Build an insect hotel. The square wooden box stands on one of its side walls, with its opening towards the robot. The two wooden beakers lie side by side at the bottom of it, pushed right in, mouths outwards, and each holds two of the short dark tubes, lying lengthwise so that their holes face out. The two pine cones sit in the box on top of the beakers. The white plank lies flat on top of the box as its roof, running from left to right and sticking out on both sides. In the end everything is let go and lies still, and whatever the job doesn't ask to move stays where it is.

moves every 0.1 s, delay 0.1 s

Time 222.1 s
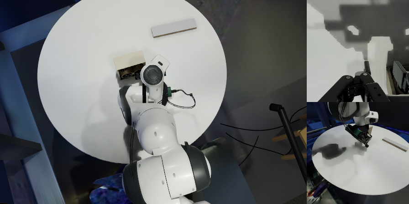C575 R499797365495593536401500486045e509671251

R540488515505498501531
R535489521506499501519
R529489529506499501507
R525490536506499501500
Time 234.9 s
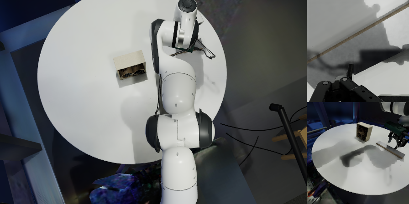C575 R532798409500599510405497530082e521711284

R500481492498531502500
R500481492498531502500
R501481492497531501500
R500481492497530501500
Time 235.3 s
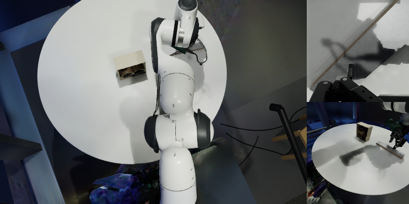C575 R533797406501600507419497558082e520710284

R500480493498530501500
R499480495498530501500
R499480495498530501500
R499480495498530501500
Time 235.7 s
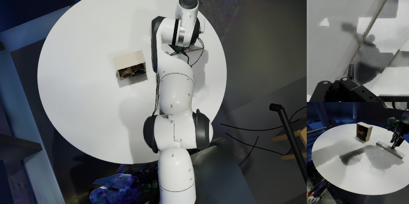C575 R534796404501600503438498578082e520709284

R499480496499530501500
R498480496499530501500
R498480495499530501500
R497481497499522501500
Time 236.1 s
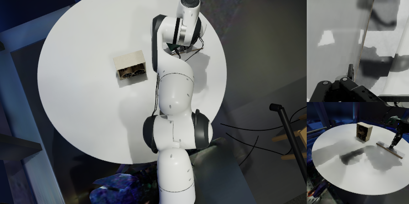C575 R534794402500600501461500592082e519709284

R497483498500514500500
R497484500500508500500
R497485501500506500500
R497485501500505500500
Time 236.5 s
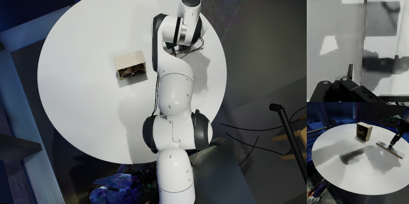C575 R535794401500600499473500596082e519709283

R497485502501504500500
R497486502501503499500
R497490501
R498495500
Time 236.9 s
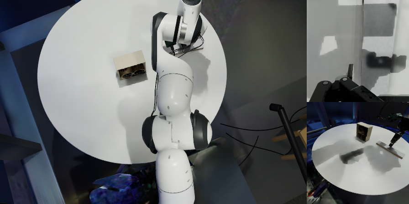C575 R534791401500600500476500597082e519708283

hold
R501503500
R502504500
R502504500
R502504500
R502504501
R501503501
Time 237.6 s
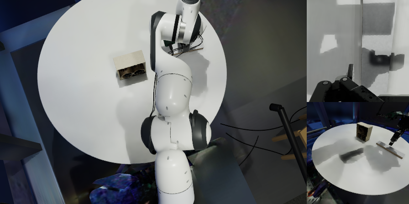C575 R533789401501600500477500597082e518707283

R501502501
R501501502
hold
R500500502
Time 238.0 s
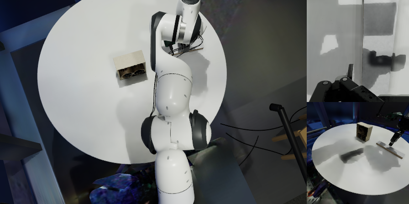C575 R534790401501600499477501597082e518708283

R500500502
R499500502
R499500502
R499509501
R500517500500501500500
R500522499
R500520498
R499517498
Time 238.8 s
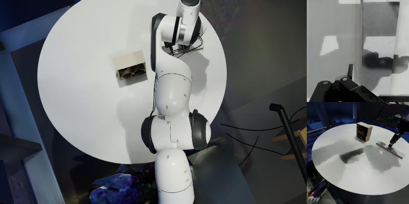C575 R534794401501600500477501597082e518709283

R498514498
R497511498
R497508498
R497508498
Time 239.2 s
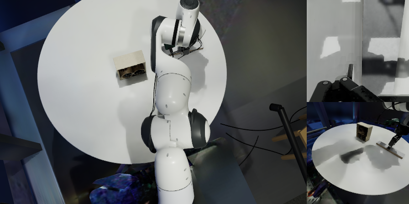C575 R535798401501600500478501597082e518711284

R497509498
R498510498
R498510497
R498507497
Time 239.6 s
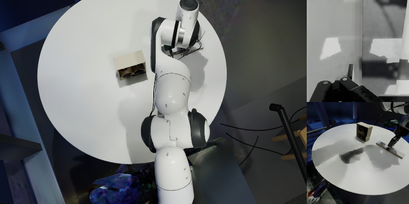C575 R535800401501600500478501597082e518711284

R497504497
R497501498
R497500498
R498500498
